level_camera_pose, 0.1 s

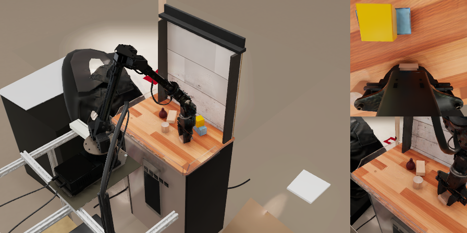R 32 955 1058, 2 100 0, 45 0 -89, 29. Camera 975, 0 63 78, 100 0 0
R508739514502600500545500411029

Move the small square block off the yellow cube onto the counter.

R508740514500600500545500410018
